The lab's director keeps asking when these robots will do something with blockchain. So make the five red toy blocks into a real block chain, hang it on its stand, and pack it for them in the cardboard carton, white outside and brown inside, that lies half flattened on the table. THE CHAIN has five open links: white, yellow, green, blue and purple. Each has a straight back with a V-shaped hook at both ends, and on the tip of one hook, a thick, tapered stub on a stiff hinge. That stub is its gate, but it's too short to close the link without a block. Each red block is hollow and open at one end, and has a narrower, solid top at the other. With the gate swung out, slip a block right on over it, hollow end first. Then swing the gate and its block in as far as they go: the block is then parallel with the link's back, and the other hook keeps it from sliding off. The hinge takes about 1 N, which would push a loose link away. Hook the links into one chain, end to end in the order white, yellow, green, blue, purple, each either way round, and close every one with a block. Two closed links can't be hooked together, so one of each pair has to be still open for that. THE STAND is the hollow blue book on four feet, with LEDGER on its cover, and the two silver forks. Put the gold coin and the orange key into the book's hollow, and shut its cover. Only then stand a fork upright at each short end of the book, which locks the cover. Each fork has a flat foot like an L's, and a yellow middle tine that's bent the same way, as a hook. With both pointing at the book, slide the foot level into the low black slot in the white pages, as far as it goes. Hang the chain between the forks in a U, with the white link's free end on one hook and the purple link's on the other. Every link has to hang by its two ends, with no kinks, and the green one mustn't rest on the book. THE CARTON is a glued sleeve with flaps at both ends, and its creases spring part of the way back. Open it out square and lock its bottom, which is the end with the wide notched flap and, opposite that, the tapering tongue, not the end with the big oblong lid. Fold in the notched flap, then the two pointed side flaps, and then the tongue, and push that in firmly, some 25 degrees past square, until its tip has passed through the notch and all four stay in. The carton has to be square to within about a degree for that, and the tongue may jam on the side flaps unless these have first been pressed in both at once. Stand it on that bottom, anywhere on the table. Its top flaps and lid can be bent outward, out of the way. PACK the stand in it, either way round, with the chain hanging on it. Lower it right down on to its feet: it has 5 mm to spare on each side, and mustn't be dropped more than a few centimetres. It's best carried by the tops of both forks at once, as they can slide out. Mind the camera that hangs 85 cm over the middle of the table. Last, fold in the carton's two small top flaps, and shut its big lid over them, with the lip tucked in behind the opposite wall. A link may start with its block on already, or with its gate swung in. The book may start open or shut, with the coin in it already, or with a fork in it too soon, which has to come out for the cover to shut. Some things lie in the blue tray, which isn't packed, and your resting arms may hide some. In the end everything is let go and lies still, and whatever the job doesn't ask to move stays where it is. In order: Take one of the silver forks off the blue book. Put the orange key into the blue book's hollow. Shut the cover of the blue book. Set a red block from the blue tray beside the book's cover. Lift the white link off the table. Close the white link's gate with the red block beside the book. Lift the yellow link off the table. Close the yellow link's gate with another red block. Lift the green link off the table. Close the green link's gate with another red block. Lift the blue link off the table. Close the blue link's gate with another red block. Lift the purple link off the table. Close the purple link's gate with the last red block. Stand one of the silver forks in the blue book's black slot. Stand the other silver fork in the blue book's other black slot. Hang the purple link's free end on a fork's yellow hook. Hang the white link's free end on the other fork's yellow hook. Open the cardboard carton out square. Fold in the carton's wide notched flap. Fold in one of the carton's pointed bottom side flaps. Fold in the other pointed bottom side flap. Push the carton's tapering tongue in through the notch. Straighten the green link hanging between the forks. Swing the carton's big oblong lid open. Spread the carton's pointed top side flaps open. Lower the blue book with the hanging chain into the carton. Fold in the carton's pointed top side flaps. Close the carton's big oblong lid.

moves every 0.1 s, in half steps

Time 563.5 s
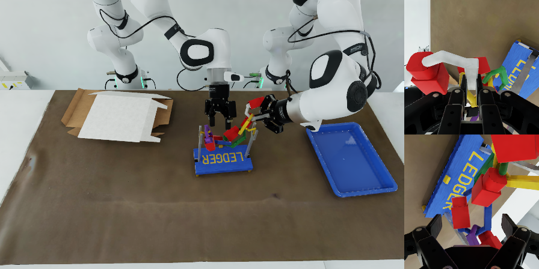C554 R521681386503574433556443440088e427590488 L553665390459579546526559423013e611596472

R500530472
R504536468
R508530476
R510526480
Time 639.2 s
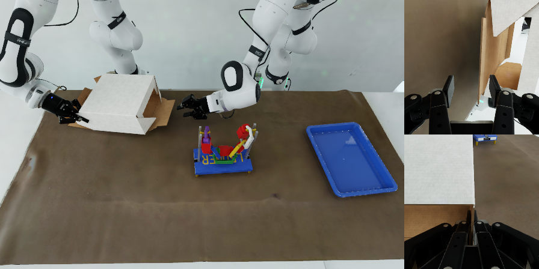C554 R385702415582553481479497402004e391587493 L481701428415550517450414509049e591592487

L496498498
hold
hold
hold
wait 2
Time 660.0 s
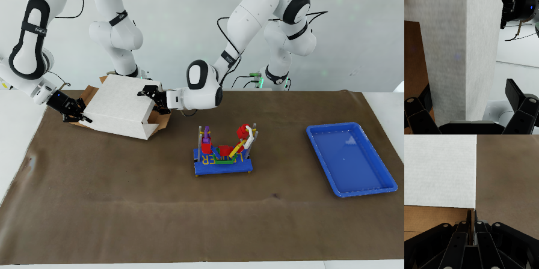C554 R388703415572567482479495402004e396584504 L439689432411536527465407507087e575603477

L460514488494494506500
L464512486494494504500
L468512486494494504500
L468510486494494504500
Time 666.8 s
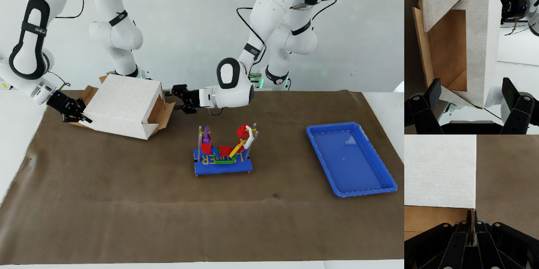C554 R388703415571568481479495402004e396584504 L469687430409535523466406509083e590593487

L518552488500500498507
L498552490500500496500
L484554488
L468550486
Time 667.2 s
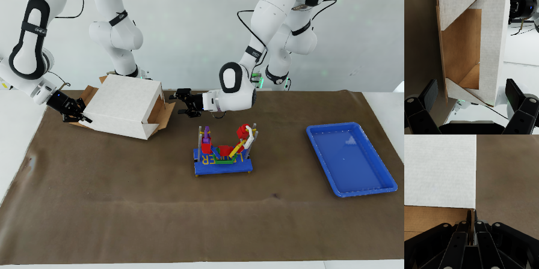C554 R388703415571568481479495402004e396584504 L472693430410536523465407509087e589593485

L456544484
L454534484498500496500
L450528486
L450526486
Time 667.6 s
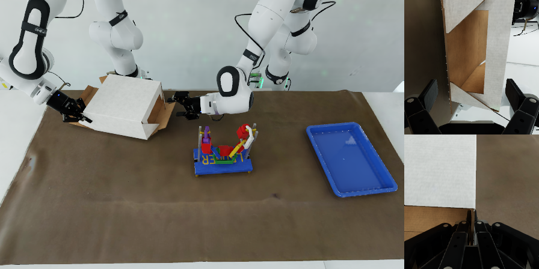C554 R388703415571568481479495402004e396584504 L470695429410536523465407509087e587595482

L452524488
L454524486
L454524486
L454526486
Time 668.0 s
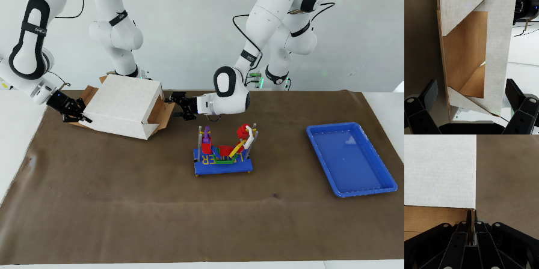C554 R388703415571568481479495402004e396584504 L467696429410536523465407509087e586596481

L454526486
L460524488
L466522488
L470520488
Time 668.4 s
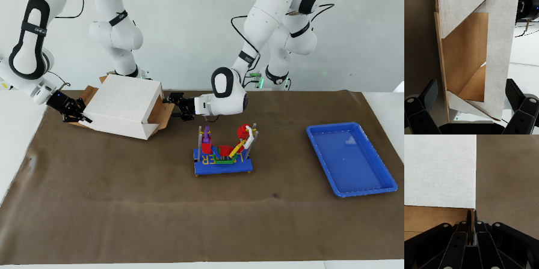C554 R388703415571568481479495402004e396584504 L465697429410536523465407510087e585597480

L472520488500498494500
L472518488500498494500
L474516490
L480516492
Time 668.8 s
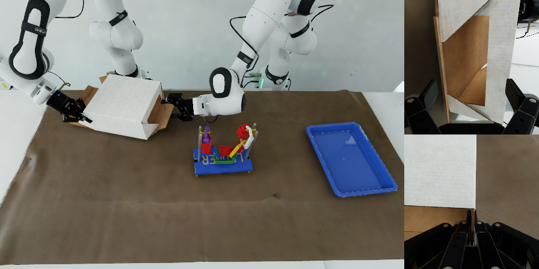C554 R388703415571568481479495402004e396584504 L463697428410537523464407510087e584598480

L484514494
L486512494
L486512494
L486512494
L486512494
L486512494
L486512494
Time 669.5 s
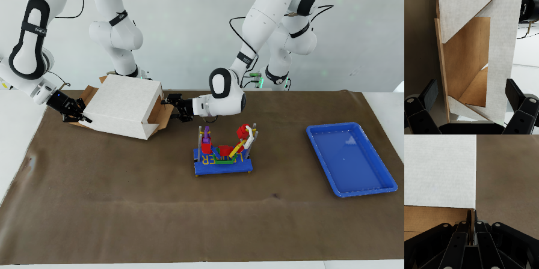C554 R388703415571568481479495402004e396584504 L463698428410538522464407510087e584598479

L486510496
L488508498
L494506500
hold
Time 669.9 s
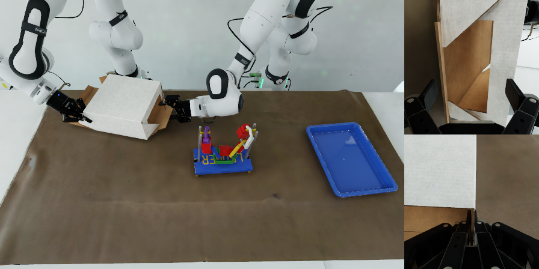C554 R388703415571568481479495402004e396584504 L461699427410538522463408509087e582599478

hold
L506498500
L506498502
L506498502
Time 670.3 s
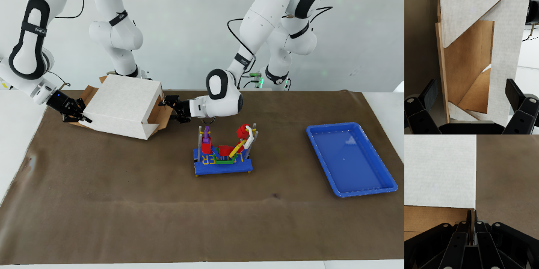C554 R388703415571568481479495402004e396584504 L461699427410538522463408509087e582599478

L506498502
L506498502
L506498502
L506498500
L506498500
L504496500
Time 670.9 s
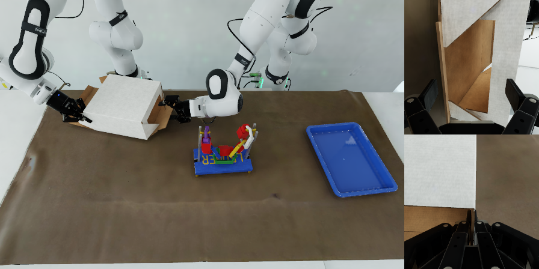C554 R388703415571568481479495402004e396584504 L461700427411539523462408509087e582599478

L504496500
L504496500
L504496500
L504496500
L504496500
L504496500
L504496500
L504496500
L504496500
L504496500
L504496500
L504496500
L504496500
L504498502
L502498504
L502500504
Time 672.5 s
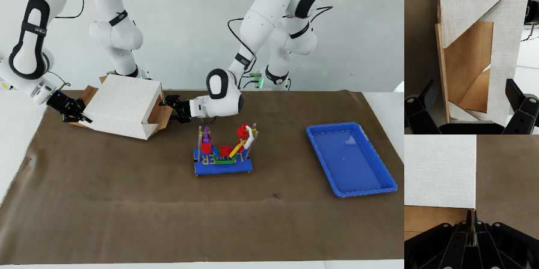C554 R388703415571568481479495402004e396584504 L461699427411539522462408509087e582599478

L502502504
L502502504
L498498500
L494494498500500498500
L486486494
L480480490498500496500
L472476492
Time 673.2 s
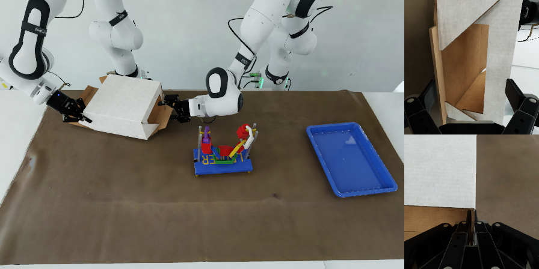C554 R388703415571568481479495402004e396584504 L461697426411540523461408509087e583599479

L466476496498500494500
L460474504
R504504502 L456470508498500496500
R506504504 L448468512498500502500
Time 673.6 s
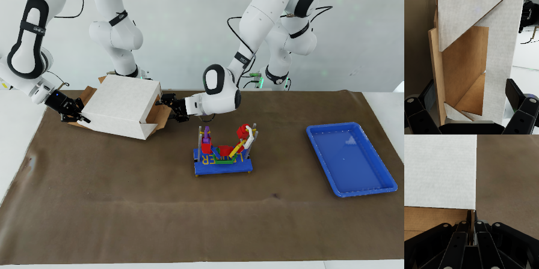C554 R386702414571568480478494403004e396584504 L459695424413544522457410510087e582599479

R510506504 L442466516
R512506504 L436468518502500508500
R514506504 L434472518502500510500
R514506506 L430478516504500512500
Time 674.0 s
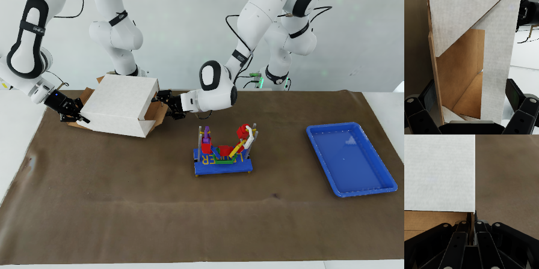C554 R386702414570568480478493403004e396584504 L455692426413543522458410511087e581599480

R516506506 L428482516504500514500
R516506506 L424488514504498514500
R516506506 L420496514504498514500
R516506506 L420506512504498512500
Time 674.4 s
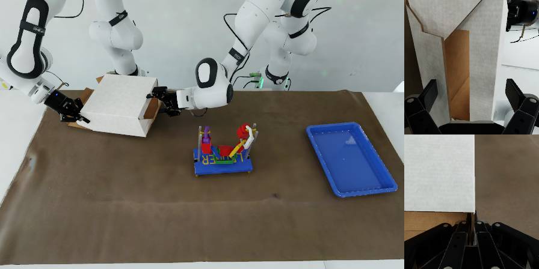C554 R386702414571568480478493403004e396584504 L450689428411540522461408510087e580599480

R514506506 L420512512502500512500
R514504506 L420516512502500512500
R512504506 L420518510502500510500
R512502504 L420518508502498510500
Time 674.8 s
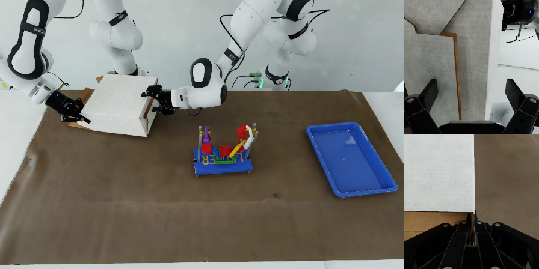C554 R386703414571568481479494402004e396584504 L444688430411538524463407509087e578601479

R510500504 L422518508500498510500
R510500504 L432518506500498510500
R512498504 L436516506500498510500
R514498506 L432512508500500510500
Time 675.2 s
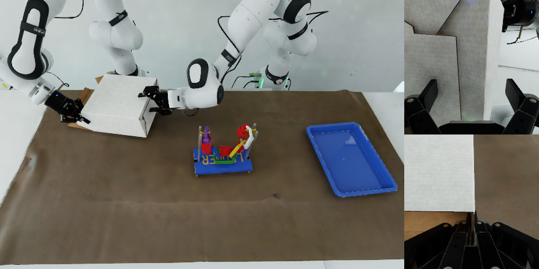C554 R386703414570568480478494403004e396584504 L441689430410538523463407508087e576603478

R514498506 L428512510500500510500
R516498506 L426510512500500510500
R518498508 L424510512500500510500
R518498508502496496497 L422508514502500510500
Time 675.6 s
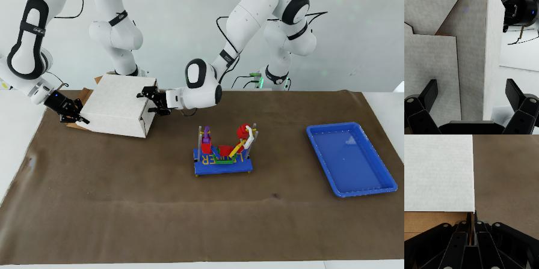C554 R385703414570569479478493403004e396584504 L439690430410538523463408509087e575603478

R520498508502496494497 L424508514502500510500
R522498510502496494497 L428506514502500510500
R524498510504496494497 L432504512502500510500
R526498510504496494497 L434504512502500510500
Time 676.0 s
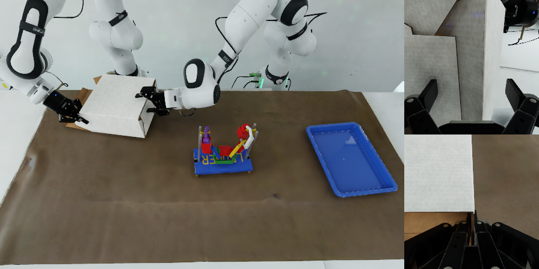C554 R384703414569569479477493403004e396584504 L438690430410538522463408509087e574604477

R528498510504496494497 L436504514502500510500
R528498510504494494497 L436504514502500510500
R528498510504494494497 L436504514502500510500
R528498510504494494497 L436504514502500512500
R528498510504494494497 L436504514504500512500
R528498510504494494497 L436504514504500512500
R528498510504494494497 L436504514504502512500
R528498510504494494497 L436504514502502512500
R528498510504494494497 L436504514502502512500
R528498510504494494497 L436504514502502512500
R528498510504494494497 L430504514502502512500
R528498510504494494497 L426504516502502512500
R528498508506494494497 L420504518502502512500
R528498508506494492497 L416504518502500510500
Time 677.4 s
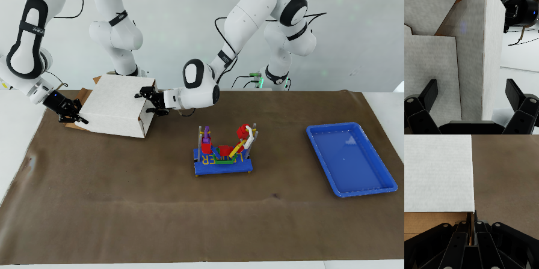C554 R384703414569569479477493403004e396584504 L437691430410538522463408509087e573605477

R528498508508494492497 L414504518502500510500
R530498508508494492497 L414502518504500510500
R530498508508494492497 L416502518504502512500
R528498508508496492497 L420502516504500510500
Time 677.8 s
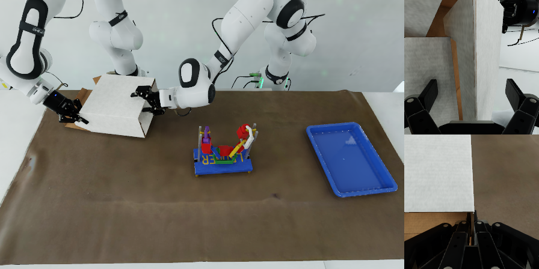C554 R384703414569569479478493403004e396584504 L433690431410538522464407510087e571606477

R528498508508496492497 L432506514504500510500
R524498506508496494497 L444512512504500508500
R520498506508498494497 L454516508504498506500
R518498506508498494497 L460518506504498506500
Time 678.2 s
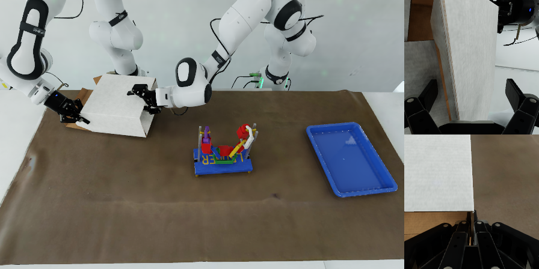C554 R385703414570569480479493403004e396584503 L430689432410536523465407511087e570607476

R518498506508498494497 L460518506504498506500
R518498506508498494497 L460518506504498506500
R518498506508498494497 L460518506504498506500
R518498506508498494497 L460518506504498506500
R518498506508498494497 L460518506504498506500
R518498506508498494497 L460518506504498506500
R518498506508498494497 L460518506504498506500
R518498506508498494497 L460518506504498506500
R518498506508498494497 L460518506504498506500
R518498506508498494497 L460518506504498506500
R518498506508498494497 L466518504504498506500
R518498506508498494497 L472518504504498506500
R518498504510498494497 L476518504504498506500
R518498504510498494497 L482518502504498506500
R518498504510498494497 L488518502504498504500
R518498504512498494497 L492518500504498504500
R516498504512498494497 L498516500504498504500
R516498504512498494497 L502516500504498504500
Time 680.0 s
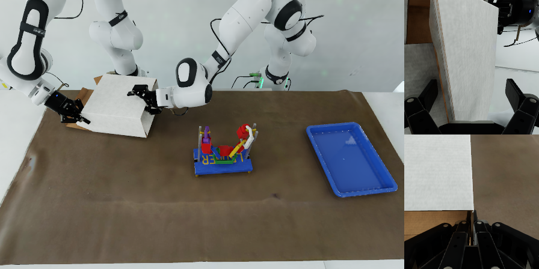C554 R386703414571568481479494402004e396584503 L430689431410536522465407510087e570607476

R512498502510498494497 L500516504504500506500
R508498502510500496497 L498514506504500506500
R504498502510500496497 L496512508504500506500
R502498502508500498497 L496510508504500506500
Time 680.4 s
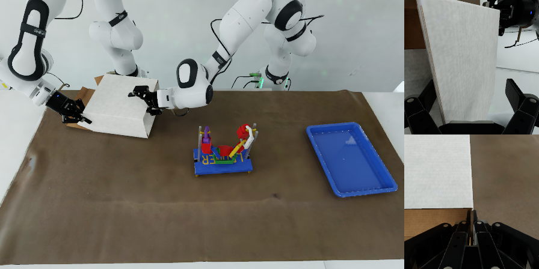C554 R387703414571568482480495402004e396584503 L431690431410537522465407509087e570607476

R502498502508500498497 L494510510504500506500
R502498502508500498497 L494510510504500506500
R502498502508500498497 L494510510502502506500
R502498502508500498497 L494510510502502506500
R500498502508500498497 L494510510502502506500
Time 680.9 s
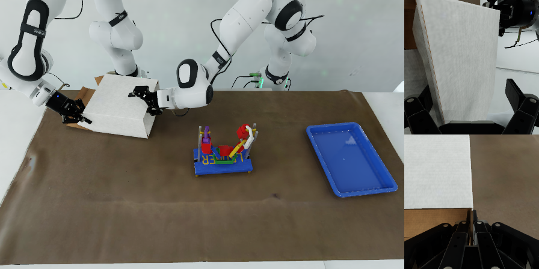C554 R388703414572568483479497402004e396584502 L431690430410537522465407509087e570607476

R500498502506500498497 L494510510502502506500
L494508512502502506500
L492508510502502506500
L492508510
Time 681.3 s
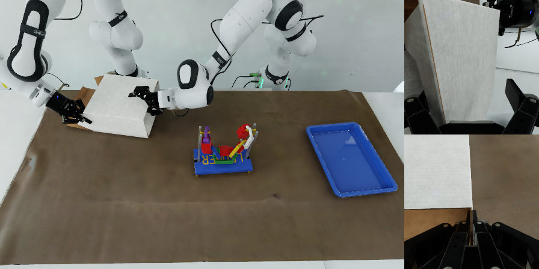C554 R388703414572568484480498402004e396584502 L431690431409536522465407508087e570607476

L492508510
L492508510
L492508508
L492508506
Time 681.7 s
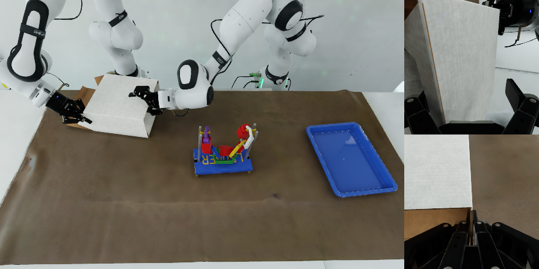C554 R388703414572568484480499402004e396584502 L431690431409535522466406508087e570607476

L492508506
L492508506
R500498498502500500497 L496510504500500504500
R500498496 L500512504500496504500
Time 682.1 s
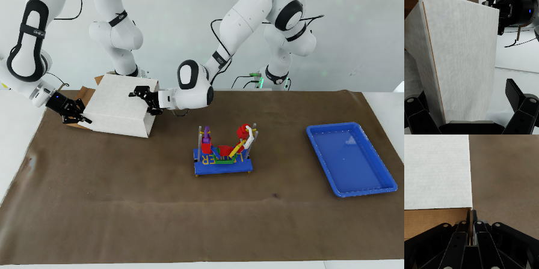C554 R388703414572568485479500402004e396584502 L431690431409534522467406508087e571607476

R500498496 L506514504500494504500
L512514504500492504500
L518516504500492502500
L524520504500490502500
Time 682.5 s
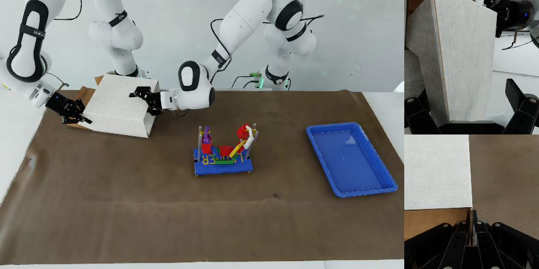C554 R388703414572568485479501402004e396584501 L431690431407531519470405505087e571607476

L530520504500492500500
L534522504498494498500
L534520506
L534516506
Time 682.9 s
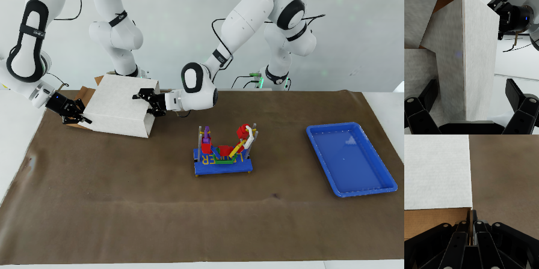C554 R388703414572568485480501402004e396584501 L434692430406530516470405504087e572606476

L534510506
L536506506
L538502504
L542498502
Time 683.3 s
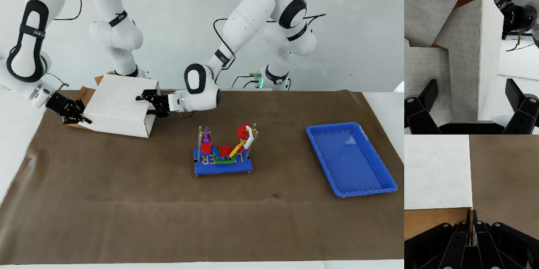C554 R388703414572568486480501402004e396584501 L438694430406531516469405504087e573605476

L548494500
L556492500
L570488504
L582484508
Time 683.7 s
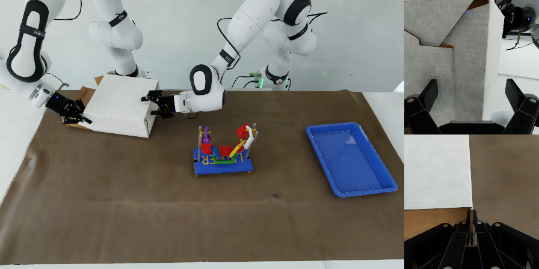C554 R388703414572568486480501402004e396584501 L444694429406531516469405504087e577603477

L586472518498498500460
L586464526498498500460
L578460530498498500460
L564464528496498498471
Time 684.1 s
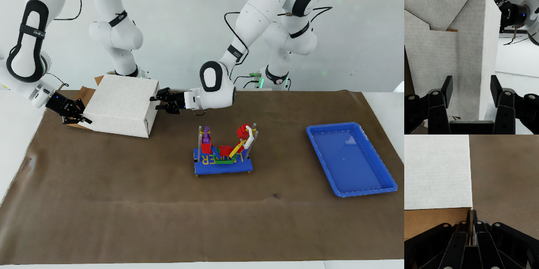C554 R388703414572568486480501402004e396584501 L453690431406531516470405504049e582598481

L554468524496498498487
L546472522498500500494
L540476518
L536478514
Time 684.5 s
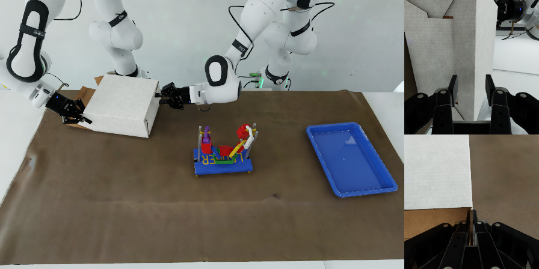C554 R388703414572568486480501402004e396584501 L457687435406531516470405505039e586594486

L534480510
L532480510
L530480510
L530480510
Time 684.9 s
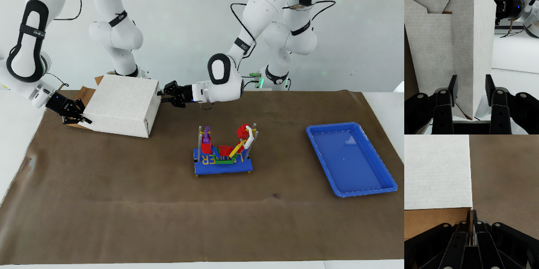C554 R388703414572568486480501402004e396584501 L460686436406531517470405505039e588593488

L526482508
L522484506
L518486502
L516488500
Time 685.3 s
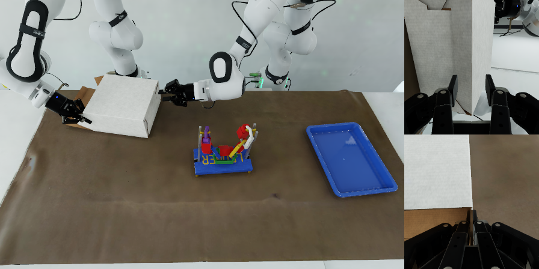C554 R387703414572568485480500402004e396584501 L461685437406531516470405506039e589592489

L514490500
L512492500
L510492500
L508494500
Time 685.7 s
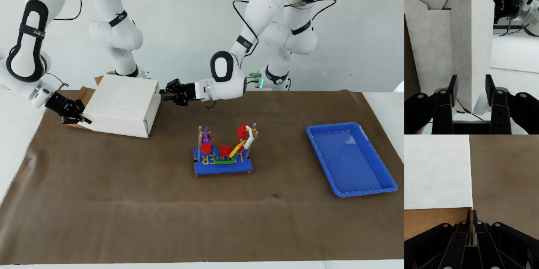C554 R387703414572568485480500402004e396584501 L462685437406531516470405506039e589592490

L506494500
L504496500
L502496498
hold
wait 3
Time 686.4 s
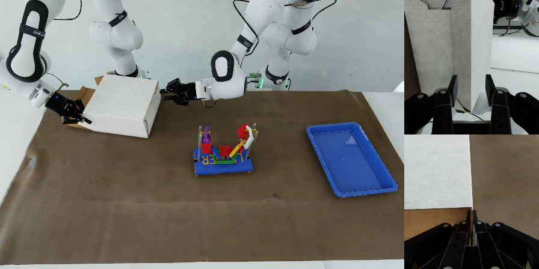C554 R387703414572568485480500402004e396584501 L462684437406531516470405505039e590591491

hold
hold
hold
hold
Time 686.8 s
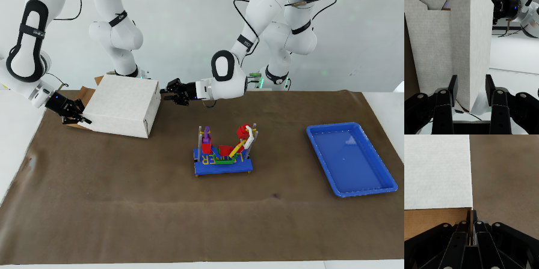C554 R387703414572568485480500402004e396584501 L462684436406531516470405505039e590591491

hold
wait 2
L520488498500498498460
L540474494500498498460
L560462486500490494462
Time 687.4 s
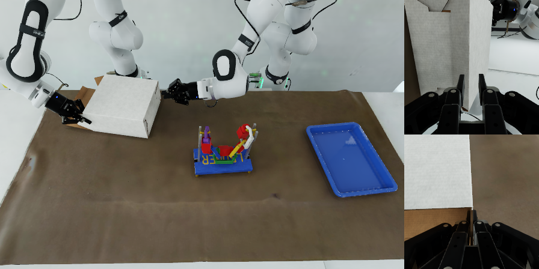C554 R387703414572568485480500402004e396584501 L465682435406531514470405503013e591590493

L576456482502486492478
L580462476504476486495
L578472472504468480500
L572482468504462476500
